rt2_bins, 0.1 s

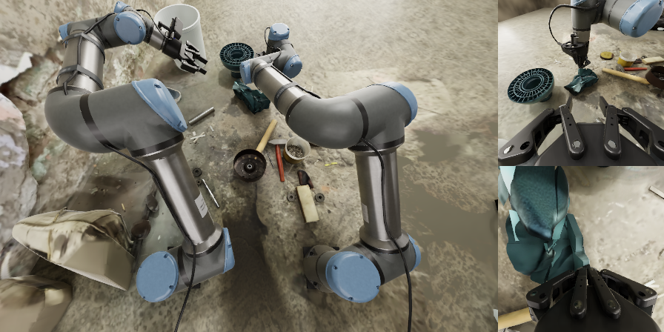R 809 -78 45, 5 6 -100, 74 -67 0, 1. L 785 209 218, 3 -77 -64, -100 -3 -1, 57. Camera 77 14 769, 40 0 -92, 0 -100 0

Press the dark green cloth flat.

0 128 128 128 128 128 128 254 128 128 128 128 128 128 88
